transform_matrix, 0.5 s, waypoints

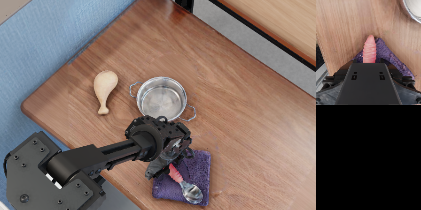R 240 -1 30, -1 1 -100, 99 -10 -1, 35. Camera 45 -156 855, 30 28 -91, 68 -74 0
matrix: 0.100 0.995 -0.007 0.240 0.995 -0.100 0.006 -0.001 0.005 -0.008 -1.000 0.030; gripper: 0.035

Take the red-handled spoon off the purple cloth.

matrix: 0.100 0.995 -0.007 0.240 0.995 -0.100 0.006 -0.001 0.005 -0.008 -1.000 0.033; gripper: 0.000
